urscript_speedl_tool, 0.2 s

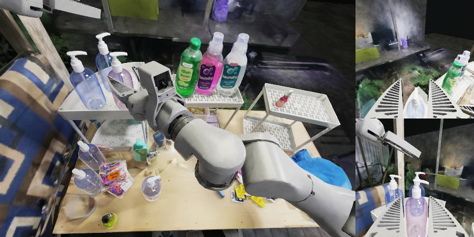R -119 305 346, -61 20 76, 78 0 63, 64. L -213 190 451, 48 46 74, 84 0 -54, 64. Camera 753, 8 82 57, 100 -10 0

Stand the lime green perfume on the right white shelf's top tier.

speedl(in_tool([-0.100, -0.046, -0.089, 0.03, -0.03, -0.01]), a=5) # right
rq_move(117) # right
speedl(in_tool([0.000, 0.000, 0.000, 0.00, 0.00, 0.00]), a=5) # left
rq_move(115) # left
